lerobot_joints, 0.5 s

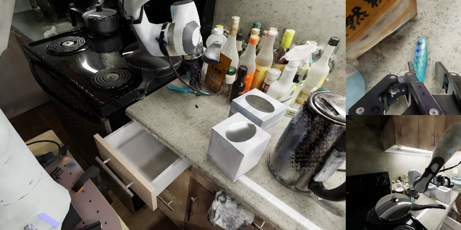R joints 1 33 2 -113 -26 154 -95, 645 25 21, 17 -16 -97, -85 -52 -6, 35. Camera 73 -393 534, 52 52 -68, 71 -71 0
{"j1.pos": 1.2, "j2.pos": 32.5, "j3.pos": 2.3, "j4.pos": -113.4, "j5.pos": -25.5, "j6.pos": 154.2, "j7.pos": -94.6, "grip.pos": 40}

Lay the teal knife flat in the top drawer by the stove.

{"j1.pos": 1.7, "j2.pos": 33.2, "j3.pos": 1.8, "j4.pos": -112.8, "j5.pos": -26.0, "j6.pos": 155.5, "j7.pos": -93.5, "grip.pos": 0}
